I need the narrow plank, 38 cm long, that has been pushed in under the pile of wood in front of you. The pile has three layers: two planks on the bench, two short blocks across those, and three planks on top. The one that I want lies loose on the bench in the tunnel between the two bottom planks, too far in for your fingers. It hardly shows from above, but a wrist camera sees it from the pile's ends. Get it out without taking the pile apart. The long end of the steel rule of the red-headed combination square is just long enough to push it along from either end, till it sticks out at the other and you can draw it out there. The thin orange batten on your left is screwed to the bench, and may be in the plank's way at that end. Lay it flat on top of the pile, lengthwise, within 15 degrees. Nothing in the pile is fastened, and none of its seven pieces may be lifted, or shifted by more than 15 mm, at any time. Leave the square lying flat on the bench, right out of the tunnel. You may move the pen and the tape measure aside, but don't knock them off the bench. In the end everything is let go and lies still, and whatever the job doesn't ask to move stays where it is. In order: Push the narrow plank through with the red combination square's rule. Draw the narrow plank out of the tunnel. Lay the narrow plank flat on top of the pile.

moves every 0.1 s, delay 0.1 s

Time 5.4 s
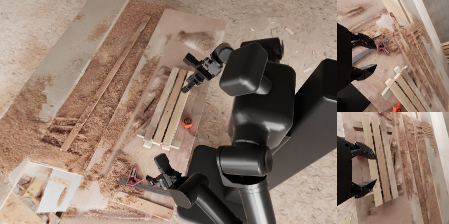C560 R518788461454587514545509589076e614739430 L477798337455580539579515559059e564727261

R497501553491515483500e466484579 L480511510490516497500
R499502556490517482500e473473582 L479511509490516497500
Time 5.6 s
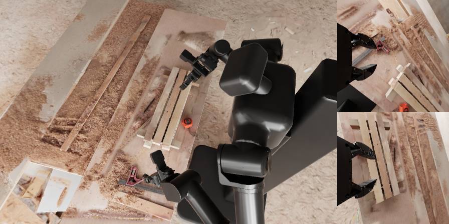C560 R517788467461591513551510585076e608739440 L473801339462585538586516549059e552728260

R502506554490517481500e477467575 L479512509489516497500
R503508547493516485500 L479511509489515497500
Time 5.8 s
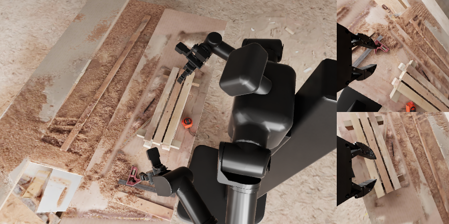C560 R517788478474596510562509578076e603734454 L470804340469588535591517537059e540727261

R502508536494515489500 L479511508489515497500
R502508532494516491500e487477530 L479512508489516497500
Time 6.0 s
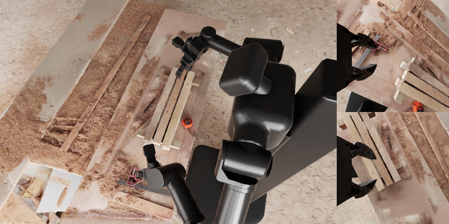C560 R517790487484599507572506570076e599729464 L466806342476592531595516526059e529726264

R501508532494517493500e490475529 L479512508489516498500
R505509533496517494500 L479511508489516498500
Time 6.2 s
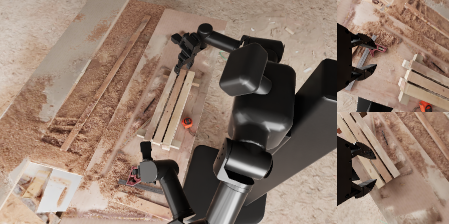C560 R517791493490599504580505560076e596725469 L463809344482595527598515513059e520724267

R505510529497518495500 L480512509489516497500
R505510526497519497500e496489511 L479512508489515497500
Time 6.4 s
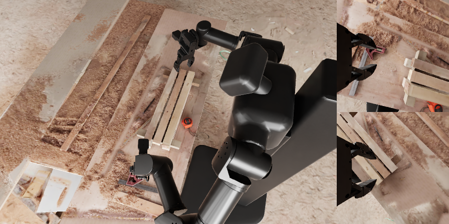C560 R518793500495600502587503549076e594722473 L459812345487597521599513500059e512722272

R505511524497519499500e500487512 L480511507489515497500
R510512525499518498500 L484508505492511498500
